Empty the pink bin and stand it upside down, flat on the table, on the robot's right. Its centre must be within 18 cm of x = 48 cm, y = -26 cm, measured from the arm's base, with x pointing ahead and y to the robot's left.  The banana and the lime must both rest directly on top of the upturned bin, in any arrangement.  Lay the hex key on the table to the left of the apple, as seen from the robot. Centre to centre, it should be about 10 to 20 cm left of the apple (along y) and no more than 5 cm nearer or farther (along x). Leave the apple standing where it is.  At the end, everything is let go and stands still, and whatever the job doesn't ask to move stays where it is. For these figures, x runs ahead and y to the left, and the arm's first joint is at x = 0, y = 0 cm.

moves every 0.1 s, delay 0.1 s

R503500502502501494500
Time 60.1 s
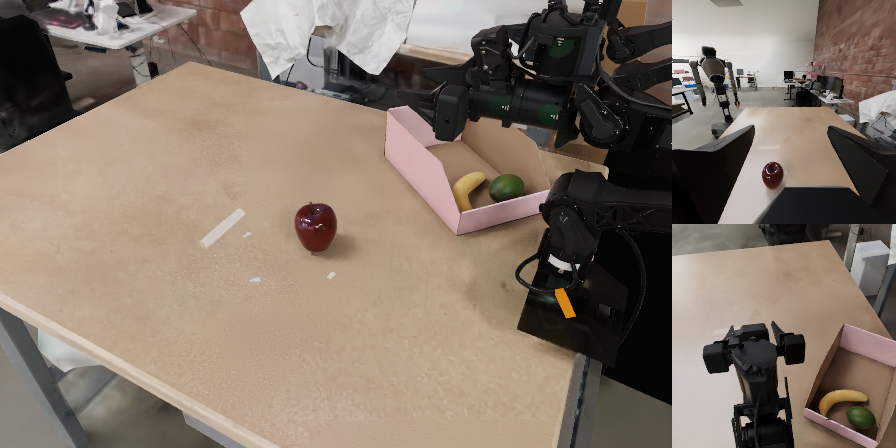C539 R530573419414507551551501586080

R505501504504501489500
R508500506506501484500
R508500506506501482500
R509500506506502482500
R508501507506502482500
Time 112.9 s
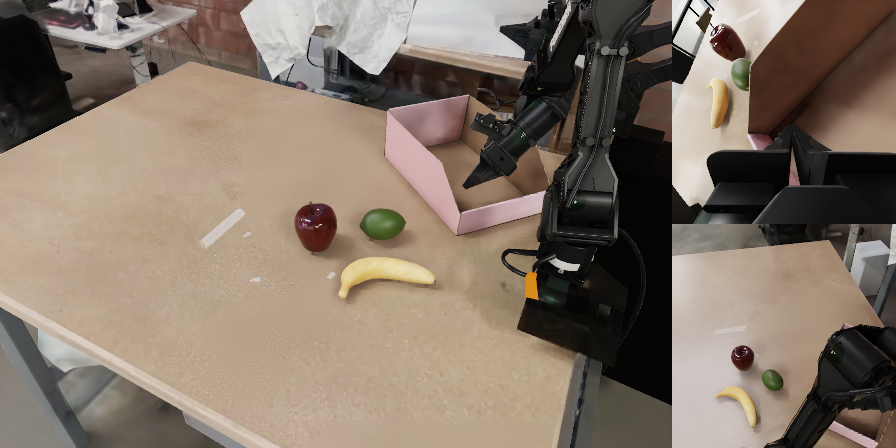C539 R566638451434574485528542586000

R501496506
R500497505
R500498502
R500499502
R500499501
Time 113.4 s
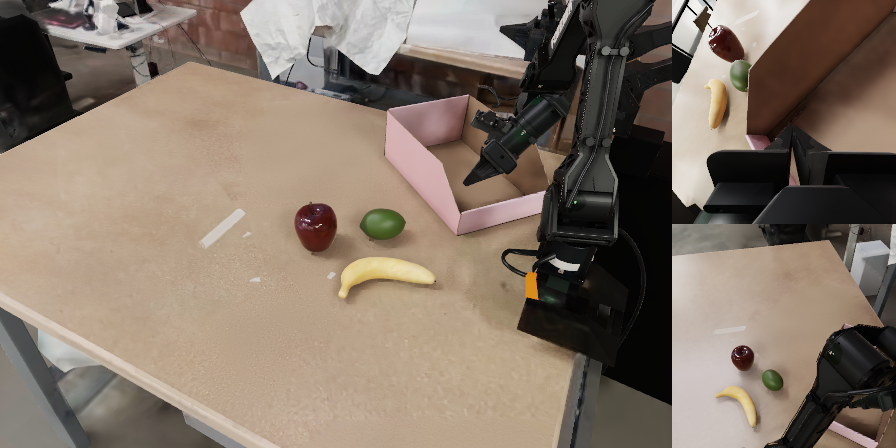C539 R567637452435574487528540587000

hold
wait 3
R492509498
R484517496
R480522496
R483519497
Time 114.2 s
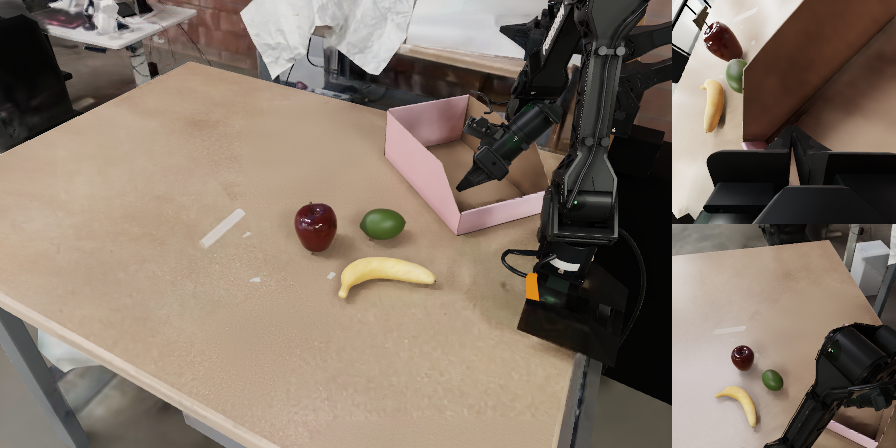C539 R563641451435575487528540587000

R487515497
R489512497
R491510498
R493508499
R496507499
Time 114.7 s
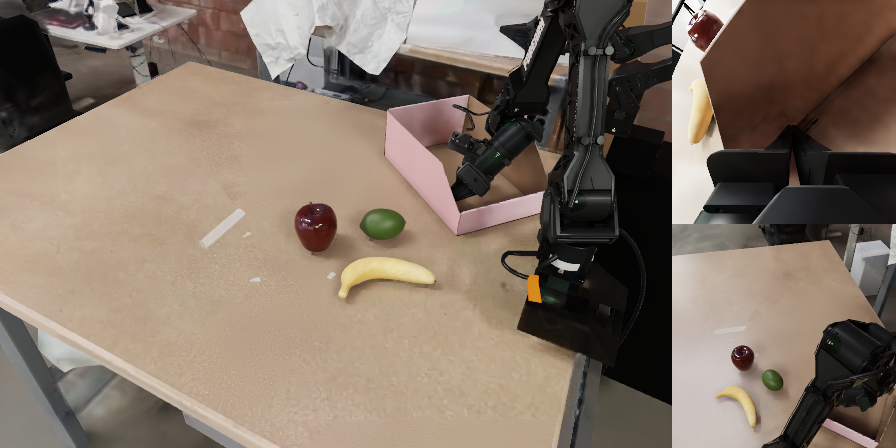C539 R557648449435575487528540587000

R499507500
R500507500
R500506500
R500504500
R500504499
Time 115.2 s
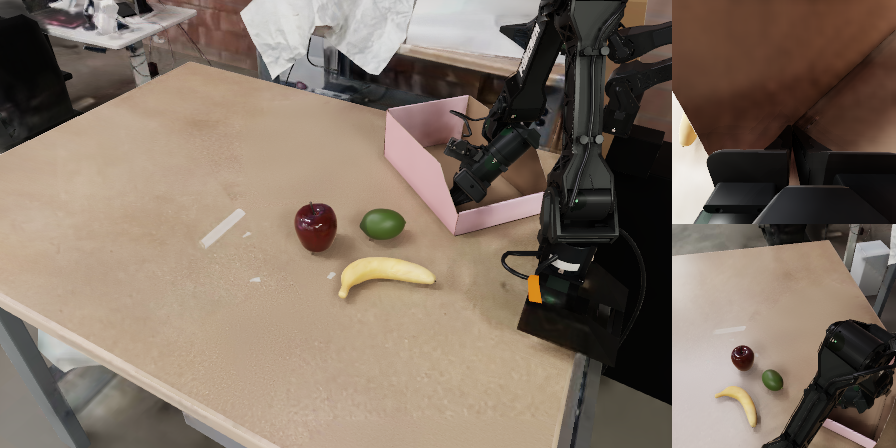C539 R556651449435575487529540587000

R500505500
R500505500
R500503500
hold
hold
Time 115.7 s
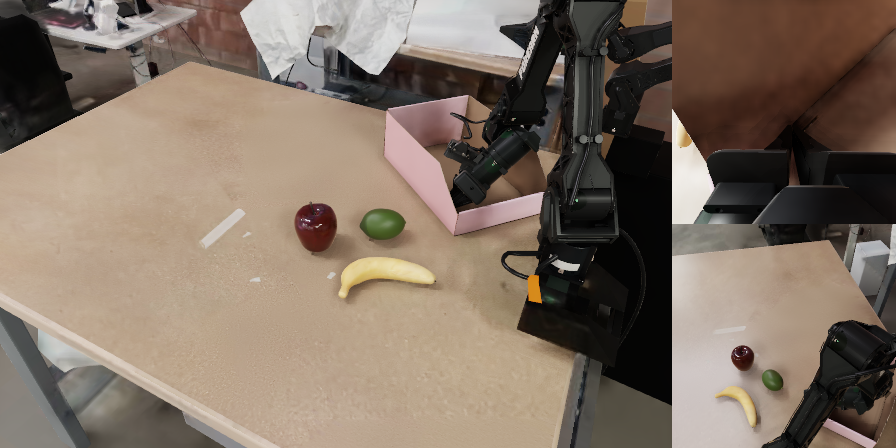C539 R556652449434574487529540587000

hold
R503502501500499497500
R506502503501499494500
R508502505501499493500
R509502505501499493500
R509503505501499493500
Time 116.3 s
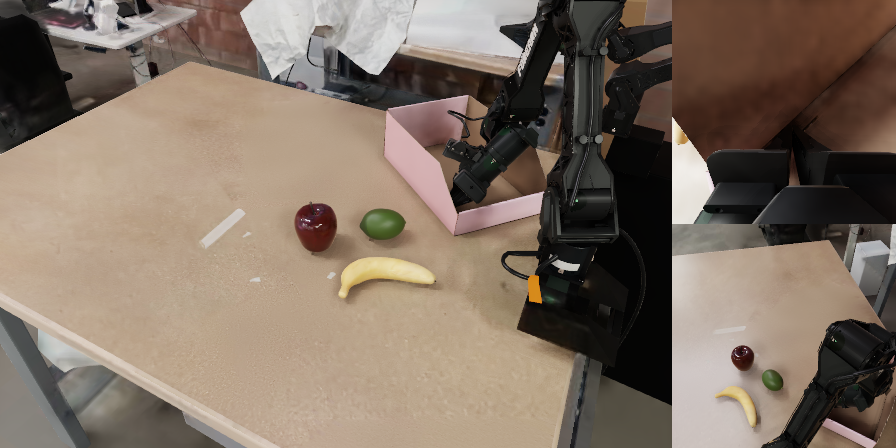C539 R557652450438577487529538588000

R510503505501499493500
R510502506501499493500
R510503506501499492500
R510503505502500492500
R510503504501500493500
